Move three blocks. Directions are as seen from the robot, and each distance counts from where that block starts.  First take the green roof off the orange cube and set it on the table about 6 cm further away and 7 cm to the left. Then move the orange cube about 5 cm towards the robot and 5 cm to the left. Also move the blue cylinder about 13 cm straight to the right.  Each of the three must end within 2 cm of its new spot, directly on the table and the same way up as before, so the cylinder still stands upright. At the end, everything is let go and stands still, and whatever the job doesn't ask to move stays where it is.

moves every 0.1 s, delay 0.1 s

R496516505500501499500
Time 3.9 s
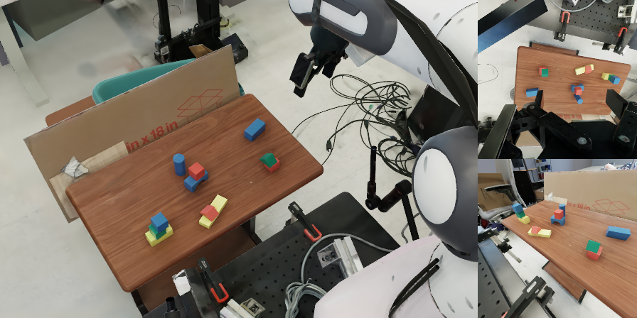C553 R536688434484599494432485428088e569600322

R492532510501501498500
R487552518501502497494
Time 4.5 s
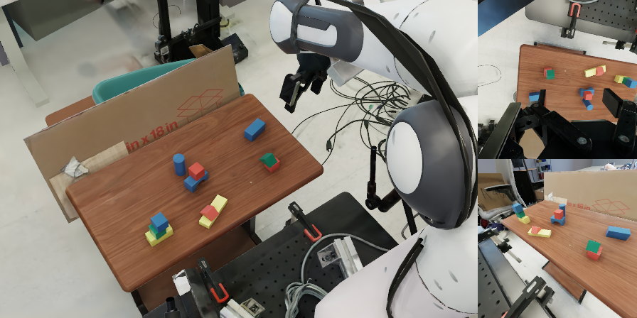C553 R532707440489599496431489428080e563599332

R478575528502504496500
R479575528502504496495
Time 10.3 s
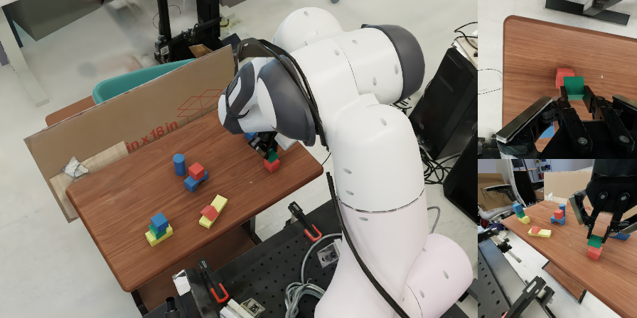C553 R520769454500600500429500429029e533620374

R499502502
R500502502
R486502504
R473502506
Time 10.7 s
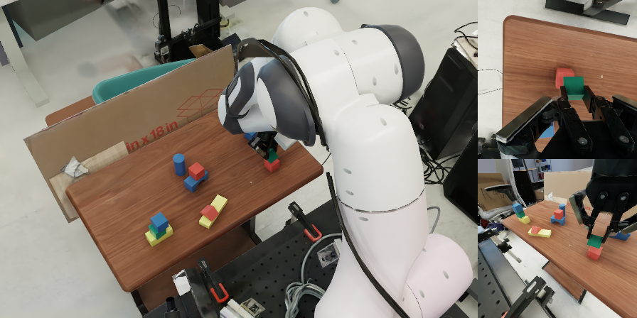C553 R519769454500600500429500429029e533620374

R459502508
R451503510
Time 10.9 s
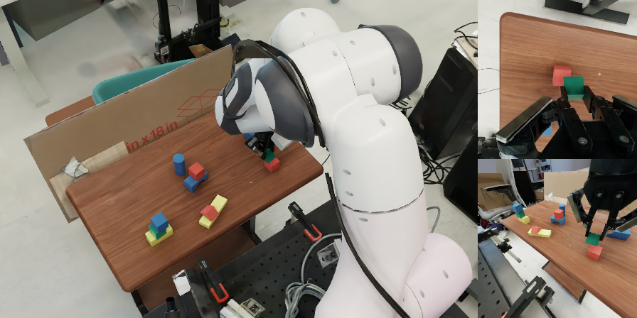C553 R516768454500600500429500430029e532620374

R454504511
R460514512
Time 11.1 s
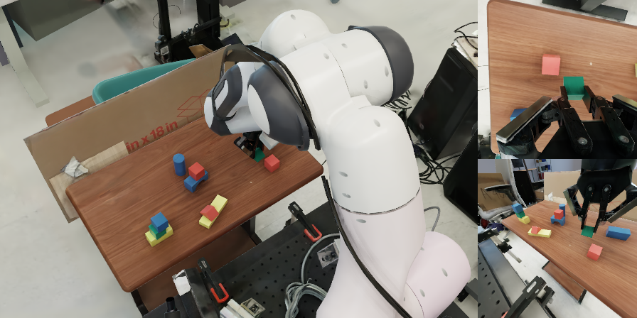C553 R509768454500600501429500429029e529621373

R468521512
R474525512
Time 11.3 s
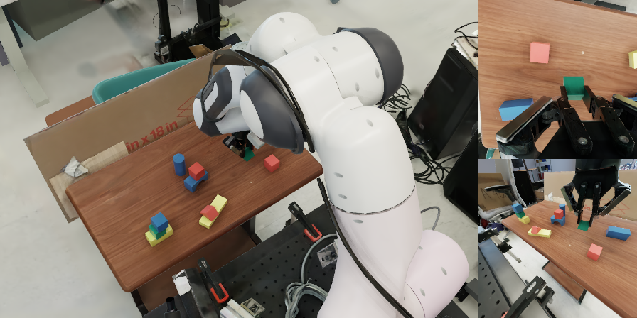C553 R503768455500600501429501429029e527623374

R478524511
R484523510
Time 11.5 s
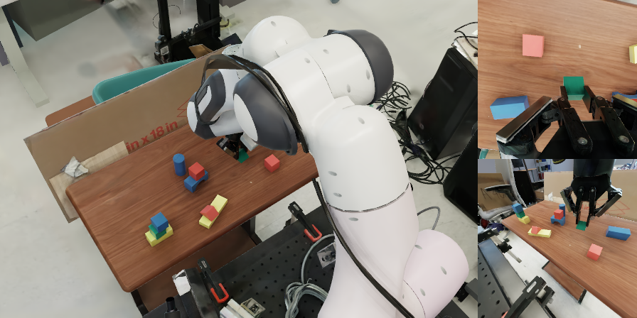C553 R500771455500600501429501429029e525625375

R489521509
R492519508
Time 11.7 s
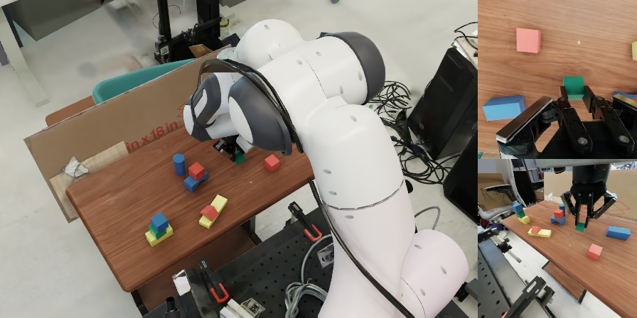C553 R498774456501600500430501429029e523628377

R494517508
R493516508
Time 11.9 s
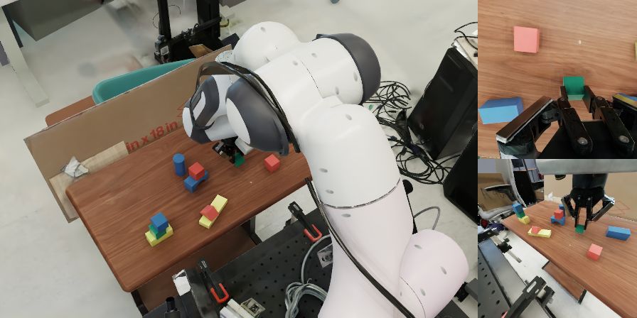C553 R498776456502600499430501429029e522629378

R493515508
R493515508
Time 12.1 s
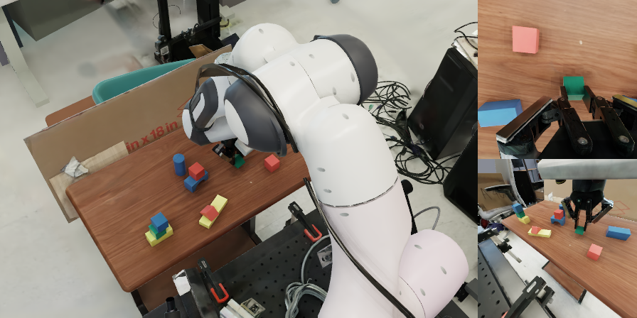C553 R498778456502600499430501429029e522630378

R493514508501501503490
R493512508501501503490
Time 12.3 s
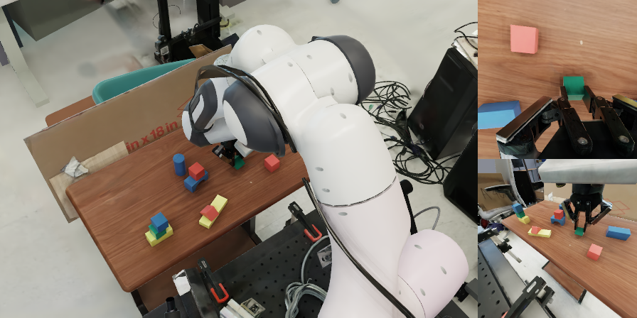C553 R498779456503600499430501429029e521631379

R493509508501501503490
R493507508502501503490
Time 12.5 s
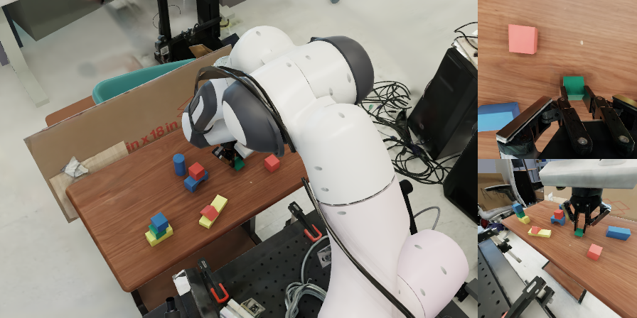C553 R498780456503600499430501429029e521632379

R493505508502501503490
R494505508501501503490
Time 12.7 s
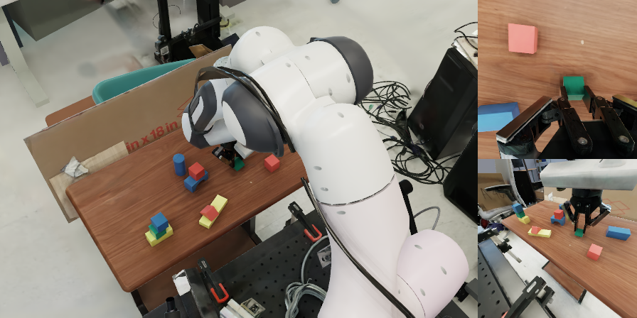C553 R498781456503600499430501429029e521632380

R494505507501501503490
R495505506501501503490
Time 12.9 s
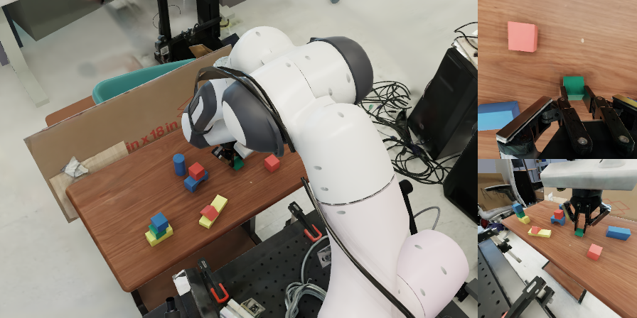C553 R497781457502600499430501429029e521632380

R497504505
R498503503
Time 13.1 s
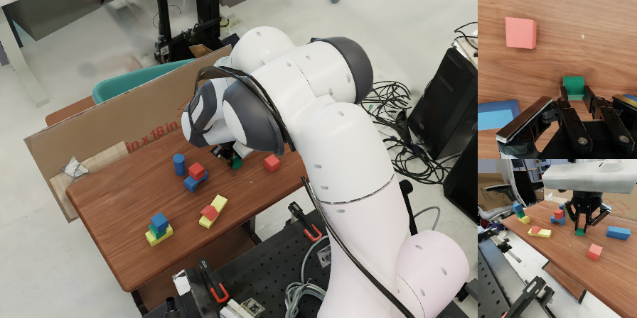C553 R497781457501600500429500430029e521633381

hold
hold
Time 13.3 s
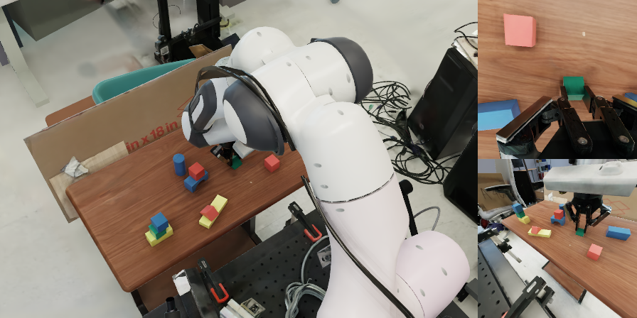C553 R496782458500600500428500430029e521633381

hold
hold
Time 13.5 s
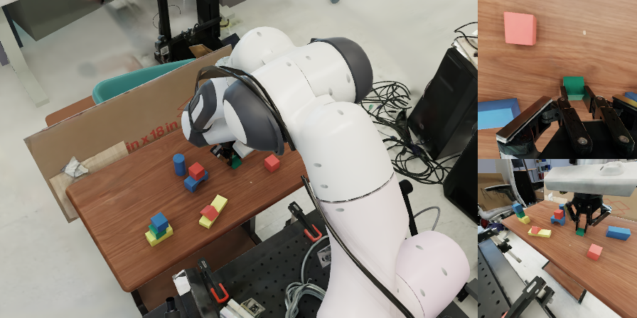C553 R496782458500600500429500430029e521634381

hold
R501500499500500500525
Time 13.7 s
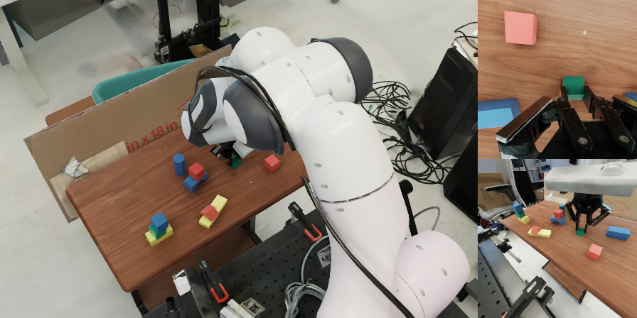C553 R496782458500600500429500429029e521634381

R501500499500500500525
R501500499500500500525
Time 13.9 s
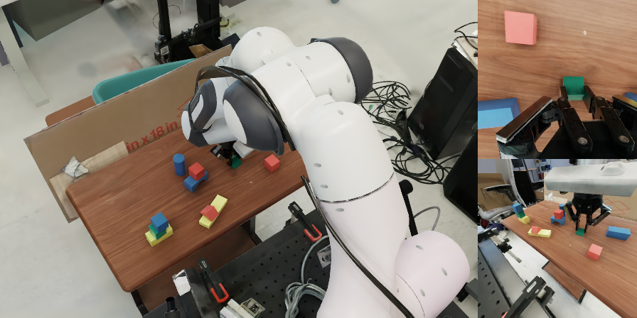C553 R496782458500600500429500429029e521634381

R501499499500500500517
R500498499500500500507
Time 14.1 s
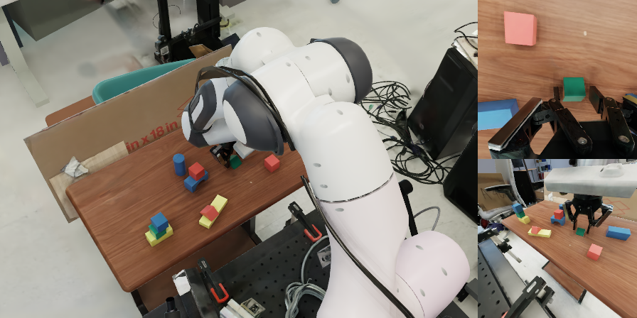C553 R496782458500600500429500429051e521634381

R500498499
R500498499
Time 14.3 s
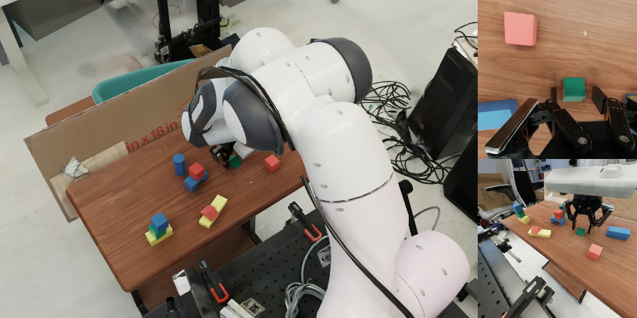C553 R496782458500600500429500429055e521634381

R500498499
R500498499
R500498499
R500498499
R500498499
R503482499
R505466499500502500500
R526462496500504500500
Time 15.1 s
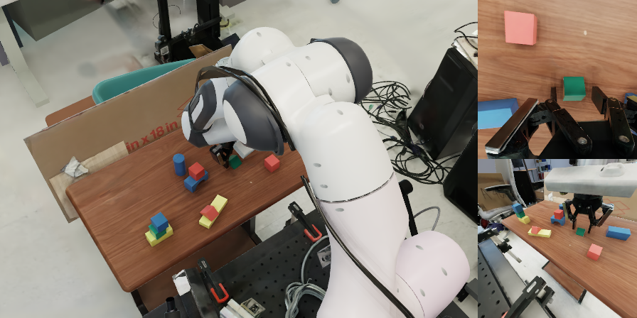C553 R496781459499600501429500429055e522633381

R549463490499506499500
R565474483498507498505
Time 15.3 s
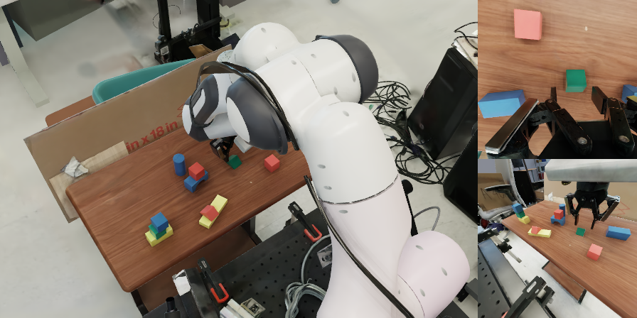C553 R498776460499600502428501430055e523630379

R572485480497507498505
R561492481497505499508
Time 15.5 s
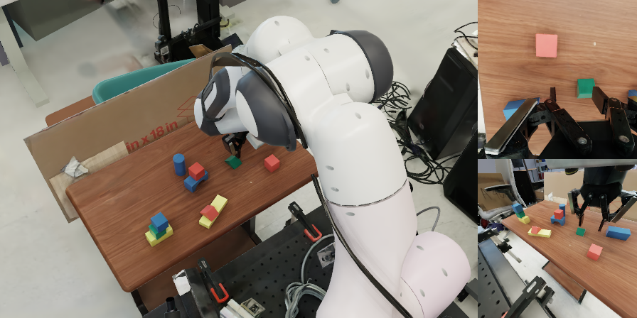C553 R507773459499600502426501433058e527626378

R548495484498504500500
R528496488
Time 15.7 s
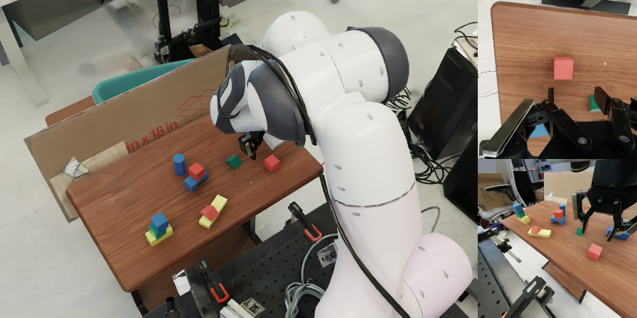C553 R515772458500600501424500435061e530624377

R513496491
R504496493
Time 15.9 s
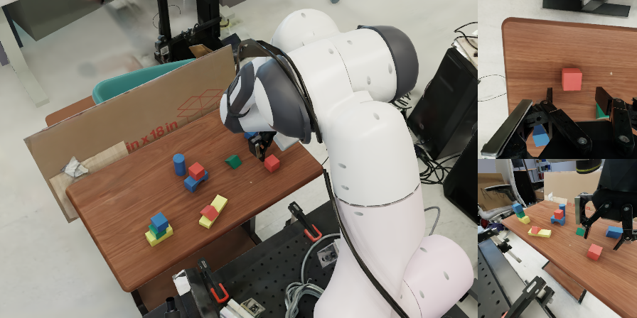C553 R521772456500600500423500437064e533623377

R501496495
R500496496
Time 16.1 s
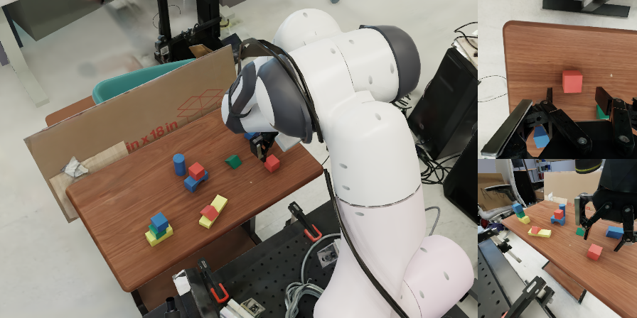C553 R522772456500600500423500437064e533623377

R500497496
R500497497
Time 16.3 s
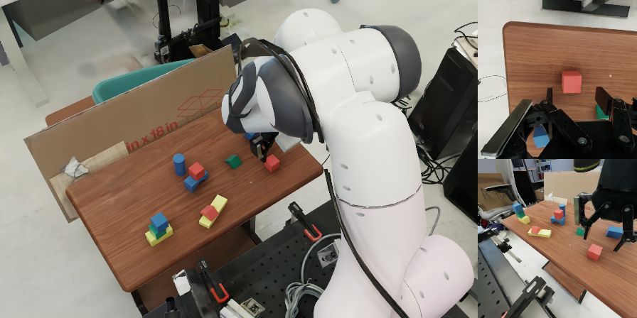C553 R522772455499600500423499437064e533622377

R501498498
hold
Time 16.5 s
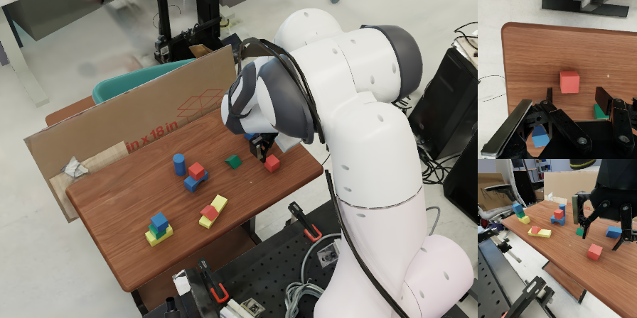C553 R521771455499600500423499437064e533622376

R502500501
R502501502
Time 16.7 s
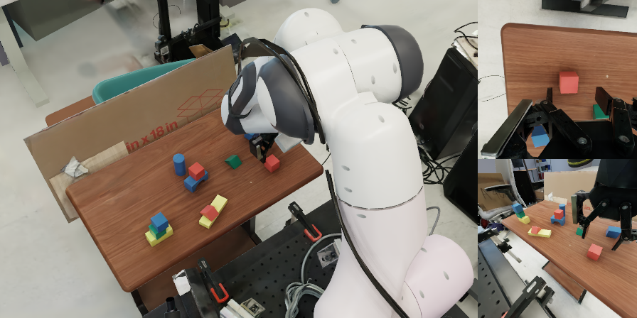C553 R521771454499600500423499437064e533621376

R501501502
hold
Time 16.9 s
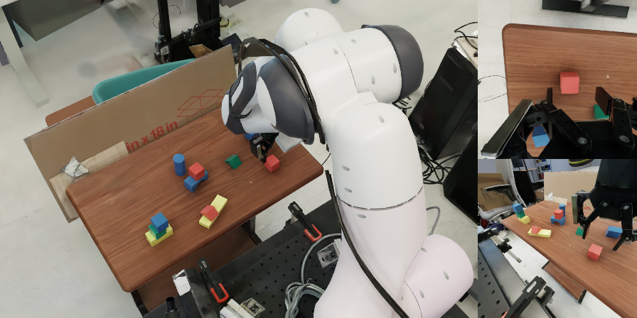C553 R522771455499600500423499437064e533621376

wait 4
R501511501500499499500
R501521501
R501530501
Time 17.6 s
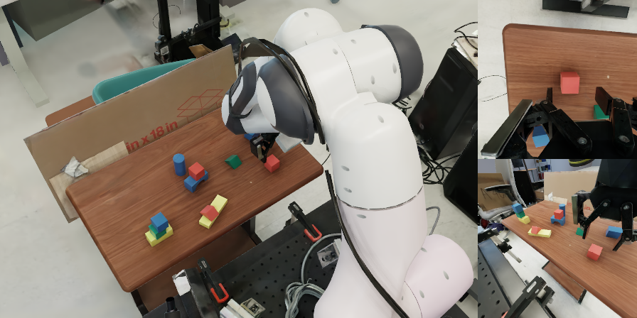C553 R522771455500600500423500436064e533622376

R500534502
R498532503
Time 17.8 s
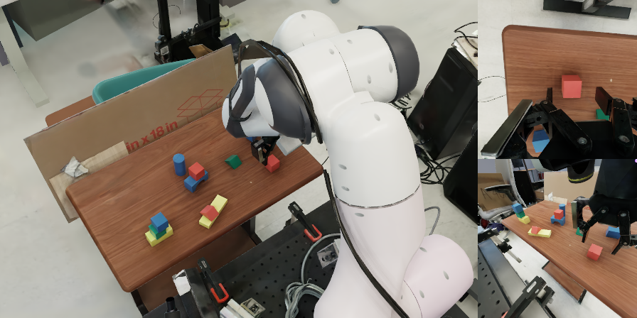C553 R523774454500600500423500436064e532623377

R496523505
R496514506
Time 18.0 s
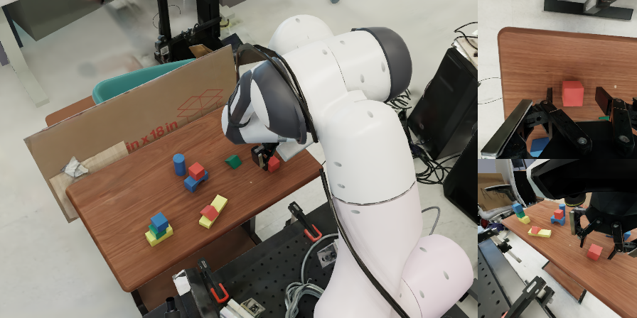C553 R523778453501600500423501436064e531625379

R496508507
R496505507
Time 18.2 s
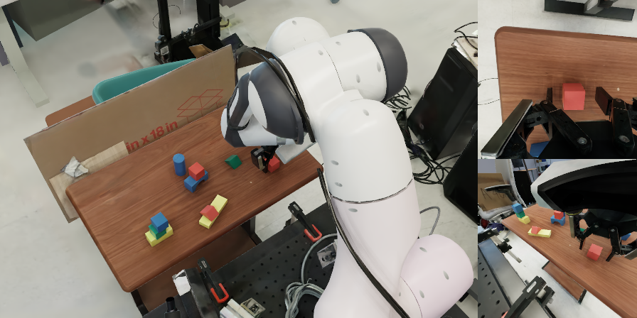C553 R523780453502600500423501436064e531627380

R496504506
R496505505
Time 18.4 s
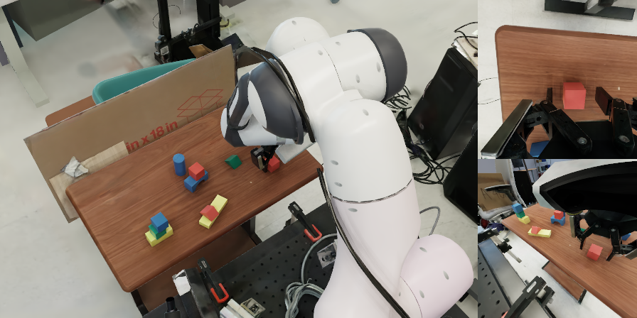C553 R523780454501600500423501436064e531627380

R497505504500499502460
R499505503500499501460
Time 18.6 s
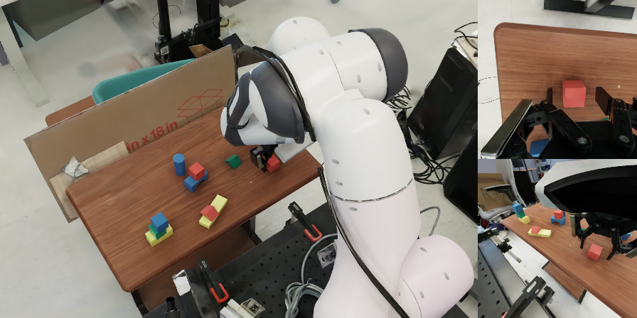C553 R522780454501600500423501436062e531627381

R500504502500500500460
R500502501500500500460
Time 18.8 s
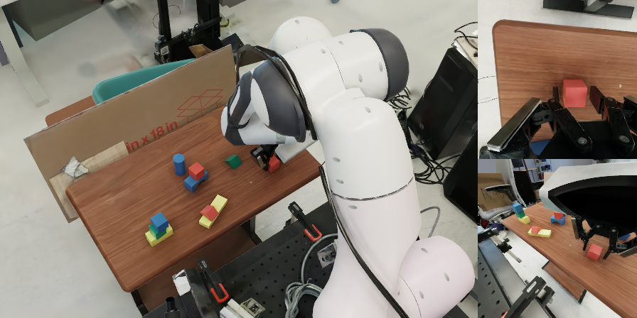C553 R522781455500600500424500435044e532628381

R499500500500500500461
R499499499500500500471
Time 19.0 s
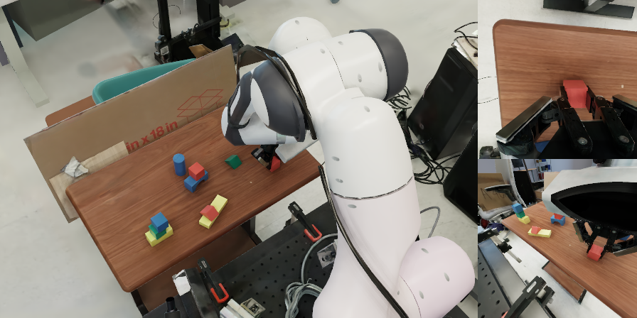C553 R522781455500600500424500435029e532628382

R500499499500500500471
R500499499500500500471
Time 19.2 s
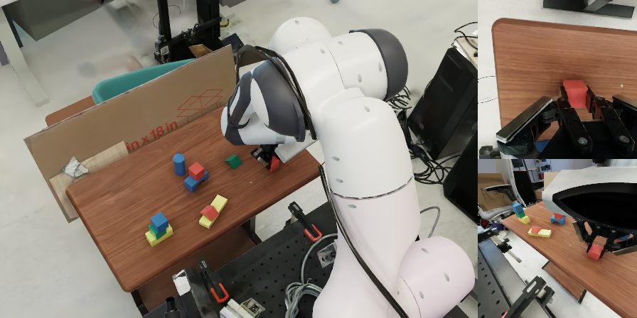C553 R522781455500600500424500435029e531628382

R500488499
R500477499
R500477499
R501479497
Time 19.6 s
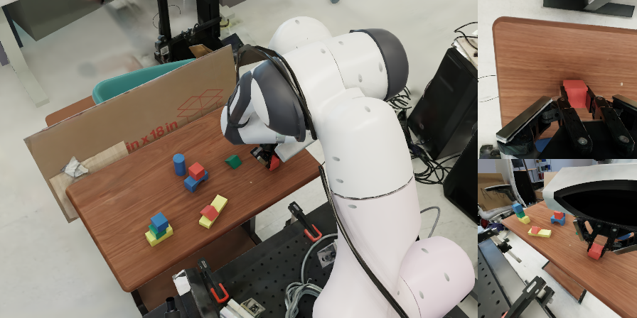C553 R522780456499600501424500435029e532628382

R503484494
R504489491
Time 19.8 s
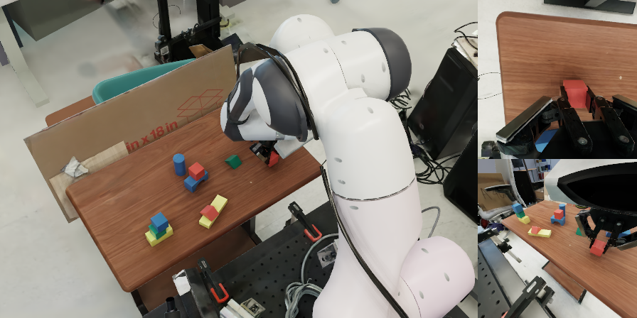C553 R521778457499600502424500435029e532627381

R505491489497500498490
R505491489497500498490
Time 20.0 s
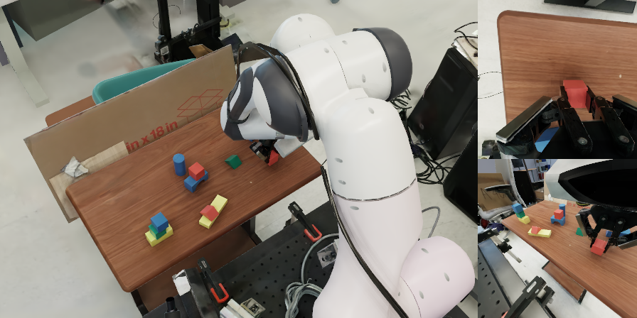C553 R521778457499600502424500436029e532626381

R504491491
R502493493
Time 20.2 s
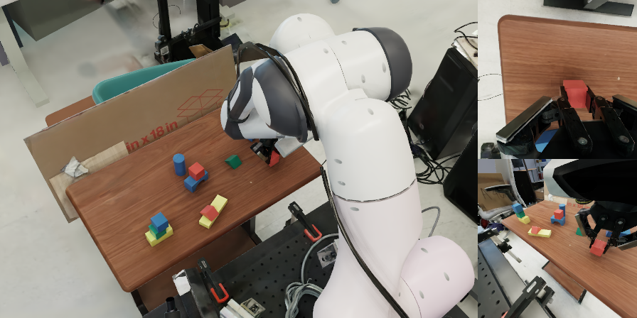C553 R522777457499600501424500435029e532626380

R501495495
R501498497
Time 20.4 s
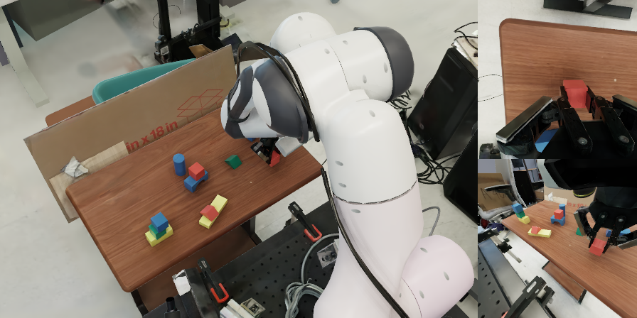C553 R522776455500600500424500435029e532625379

hold
R500502501
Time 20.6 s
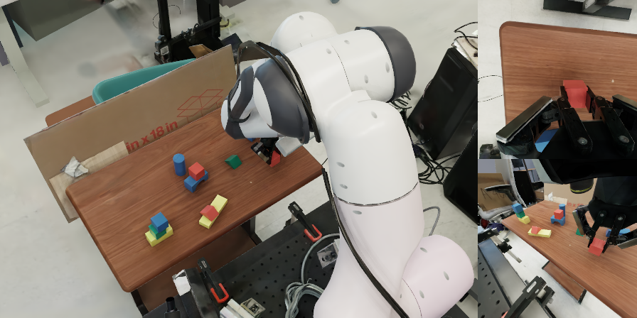C553 R522775455500600500424500435029e532624378

R500502502
R500502502
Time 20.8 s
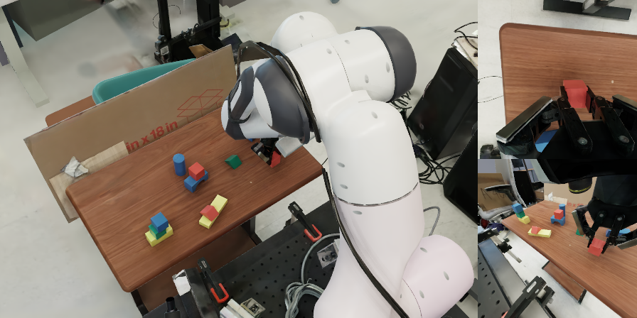C553 R522775454500600500424500435029e532624378

R500502502
R500502502
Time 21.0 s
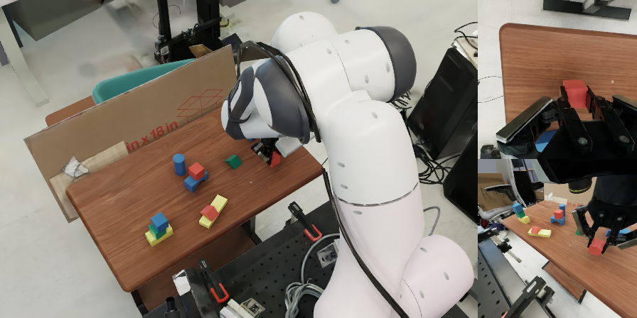C553 R522775454500600500424500436029e532624378

R500502502
R500502502
R500502502
R497502490
R494502478
R492503468
R491501465
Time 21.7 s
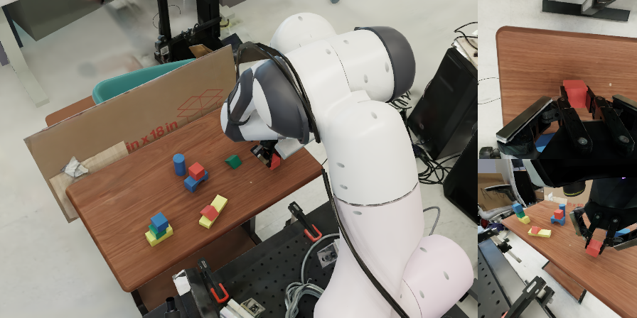C553 R522776452501600499424500435029e532624378

R492498466
R493495471
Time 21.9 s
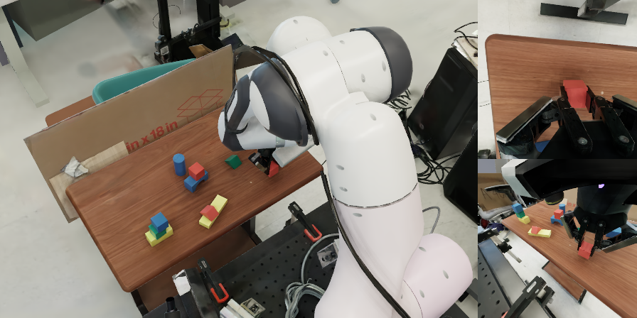C553 R521778447502600498424500435029e531623377

R495494480502500502490
R495497485502501502490
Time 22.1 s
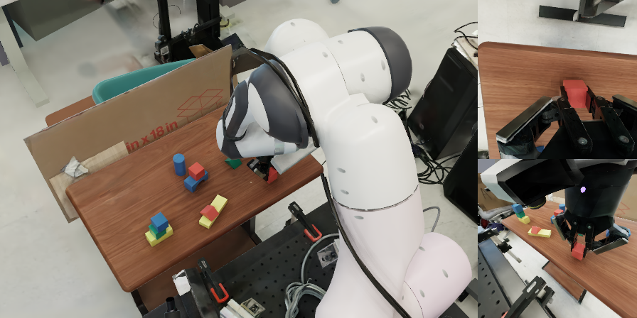C553 R520778443502600498424500435029e530622375

R496500489502501502490
R496503491502501502490
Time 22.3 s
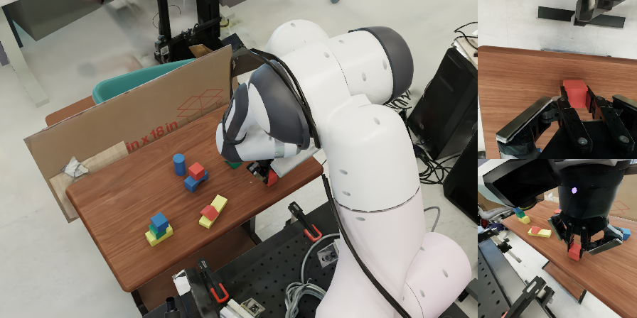C553 R520778441502600498424500435029e530622374

R495504492502501502490
R495505493502501502490
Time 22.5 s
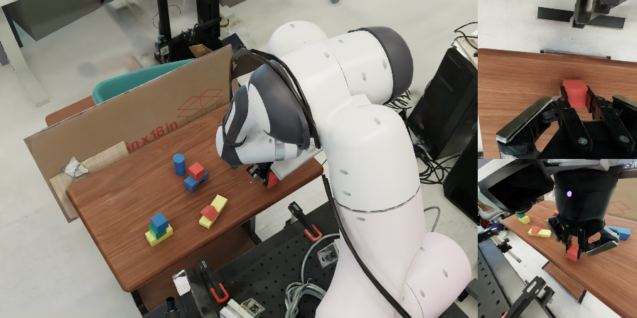C553 R520779440502600498424500435029e530622374

R495506494502501502490
R495507495502501502490
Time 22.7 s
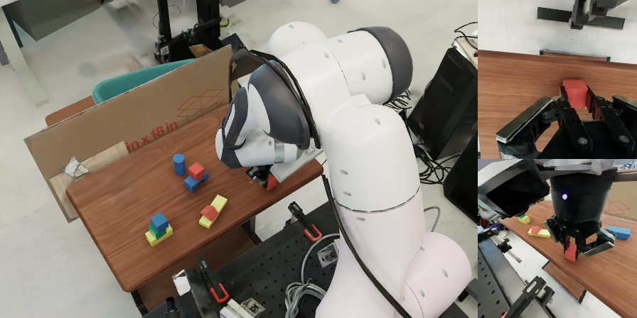C553 R519779439502600498424500434029e530622374

R496506497502502502490
R497505498502502502490
